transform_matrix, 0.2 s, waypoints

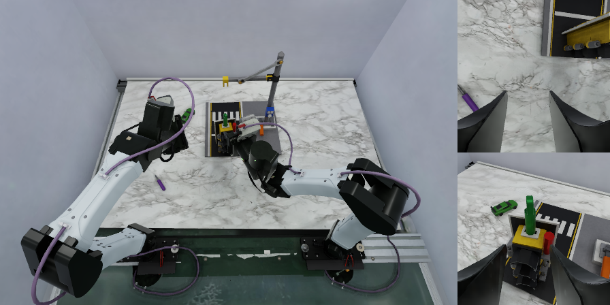R 344 21 185, 91 41 -2, 41 -91 2, 45. L 294 194 195, 69 -10 -72, 9 -97 22, 44. Camera -108 40 840, 49 -1 -87, -1 -100 0
right matrix: 0.014 0.406 0.914 0.344 0.028 -0.914 0.406 0.021 1.000 0.020 -0.024 0.185; gripper: 0.045
left matrix: 0.722 0.092 0.685 0.294 0.214 -0.972 -0.095 0.194 0.658 0.216 -0.722 0.195; gripper: 0.044

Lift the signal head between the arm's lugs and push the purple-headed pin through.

right matrix: 0.007 0.391 0.920 0.347 0.027 -0.920 0.391 0.021 1.000 0.022 -0.017 0.189
left matrix: 0.519 0.443 0.731 0.266 0.349 -0.890 0.292 0.257 0.780 0.103 -0.617 0.167; gripper: 0.045
